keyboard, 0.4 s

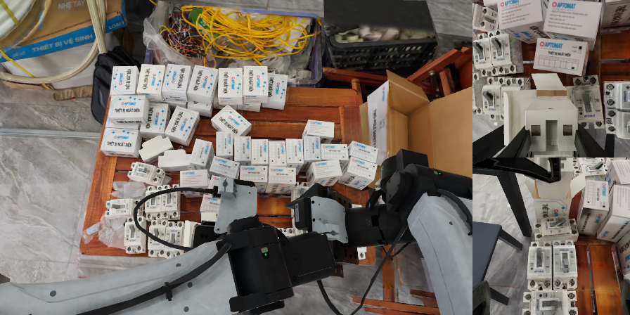R 99 568 86, -78 62 0, 1 1 100, 90. L -32 566 86, -24 88 41, 96 27 -3, 30. Camera 703, 0 93 36, 100 0 0

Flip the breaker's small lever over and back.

L> a6 f5 s1 l6 x15
